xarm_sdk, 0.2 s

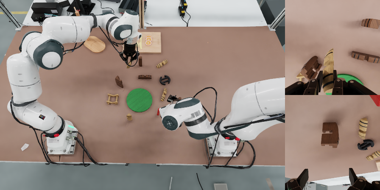R 146 -249 204, 63 -34 -70, 48 88 1, 82. L 436 88 182, -21 11 -97, 19 -97 -15, 24. Camera -281 -27 1123, 44 2 -90, 2 -100 -1
right.set_servo_cartesian([146.5, -249.4, 203.6, 179.3, 45.7, 150.5])
right.set_gripper_position(777)
left.set_servo_cartesian([436.0, 88.3, 182.1, -171.1, 10.6, 12.7])
left.set_gripper_position(230)

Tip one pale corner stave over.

right.set_servo_cartesian([146.3, -249.5, 203.6, 179.4, 45.8, 150.6])
right.set_gripper_position(782)
left.set_servo_cartesian([427.3, 102.7, 194.6, -168.1, -4.1, 15.9])
left.set_gripper_position(4)
